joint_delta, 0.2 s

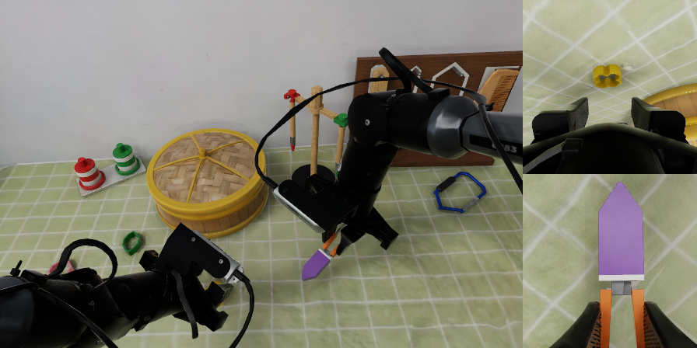R joints 28 118 -89 12 62 -105, 348 -63 67, -4 17 -98, 74 67 9, 22. L joints -23 93 -28 29 -16 -15, 302 124 49, 55 -40 -73, 65 76 8, 50. Camera 18 20 539, 71 4 -70, -1 -100 -7

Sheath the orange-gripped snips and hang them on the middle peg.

R498467494429481482489 L529486463460592502501
